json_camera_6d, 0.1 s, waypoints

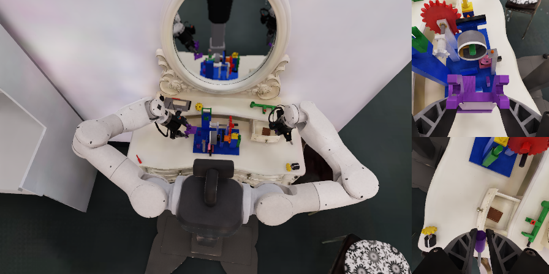R 345 -28 1160, -9 28 96, -24 -94 25, 15. L -97 -27 1243, 58 40 71, -18 91 -37, 45. Camera 1242, 1 -47 -88
{"right": {"position": [0.345, -0.028, 1.160], "rotation": [-0.968, 0.203, -0.150, -0.236, -0.938, 0.253], "gripper": 0.015}, "left": {"position": [-0.097, -0.027, 1.243], "rotation": [0.794, -0.083, -0.602, -0.184, 0.911, -0.368], "gripper": 0.045}}

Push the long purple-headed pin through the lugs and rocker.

{"right": {"position": [0.345, -0.028, 1.161], "rotation": [-0.968, 0.204, -0.149, -0.236, -0.939, 0.249], "gripper": 0.000}, "left": {"position": [-0.043, -0.021, 1.269], "rotation": [0.699, -0.279, -0.658, -0.065, 0.892, -0.447], "gripper": 0.000}}
